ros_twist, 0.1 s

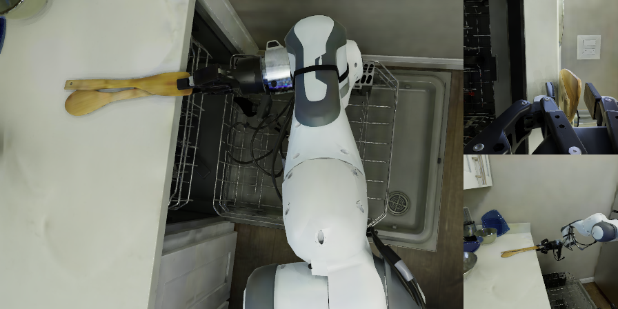R 670 327 7, -13 99 4, 1 -4 100, 37. Camera 455 0 856, 8 25 -96, 3 -97 -25

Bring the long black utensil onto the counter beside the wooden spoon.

twist: {linear: {x: 0.017, y: -0.029, z: -0.004}, angular: {x: 0.00, y: 0.00, z: 0.00}}
gripper: {position: 0.049}
